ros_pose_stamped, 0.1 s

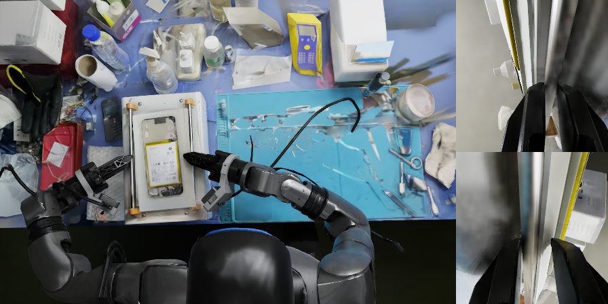R 218 125 113, 32 89 -32, 0 34 94, 18. L 219 261 112, 51 -80 -31, -2 35 -94, 8. Camera 145 -12 847, 11 8 -99, -3 -100 -8
right_pose: {position: {x: 0.2184, y: 0.1251, z: 0.1126}, orientation: {x: 0.094, y: 0.808, z: 0.567, w: 0.132}}
right_gripper: {position: 0.0177}
left_pose: {position: {x: 0.2186, y: 0.2609, z: 0.1120}, orientation: {x: -0.161, y: 0.792, z: -0.549, w: 0.213}}
left_gripper: {position: 0.0082}

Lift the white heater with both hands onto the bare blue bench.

right_pose: {position: {x: 0.2173, y: 0.1250, z: 0.1120}, orientation: {x: 0.091, y: 0.811, z: 0.564, w: 0.130}}
right_gripper: {position: 0.0305}
left_pose: {position: {x: 0.2175, y: 0.2620, z: 0.1146}, orientation: {x: -0.159, y: 0.794, z: -0.548, w: 0.210}}
left_gripper: {position: 0.0215}
